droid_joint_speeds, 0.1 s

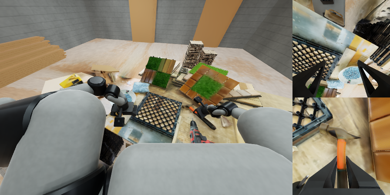R joints 4 77 -14 -118 47 36 -7, 463 -332 20, 48 17 -86, 48 -87 10, 24. L joints -21 79 -28 -139 -34 -48 -78, 346 179 148, 0 0 -100, 2 100 0, 89. Torso joints 640. Base. Camera 68 62 597, 69 0 -72, 0 -100 0

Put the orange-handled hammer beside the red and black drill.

[0.02, 0.00, -0.01, 0.02, -0.01, 0.00, 0.00, 1.00, 0.00, 0.00, 0.00, 0.00, 0.00, 0.00, 0.00, 0.01, 0.000, 0.000, 0.000, 0.00]
